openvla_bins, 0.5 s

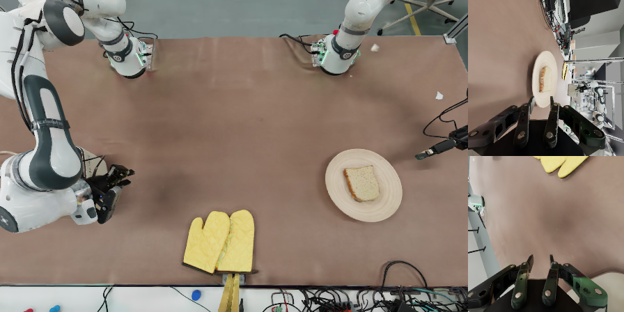R -379 76 801, 31 -17 94, -44 85 30, 38. L 713 -1 850, -83 45 34, -44 -14 -89, 36. Camera 938, -2 -33 -94

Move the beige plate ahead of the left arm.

128 128 128 128 128 128 115 128 129 128 128 128 128 107
